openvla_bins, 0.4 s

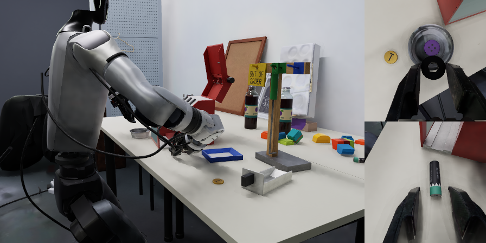R -10 89 848, -47 44 77, 82 -10 57, 37. L -186 -11 1059, 49 86 11, -6 17 -98, 30. Camera 259, -1 -98 -19

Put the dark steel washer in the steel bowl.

128 128 128 128 128 128 114 134 131 129 128 128 128 80
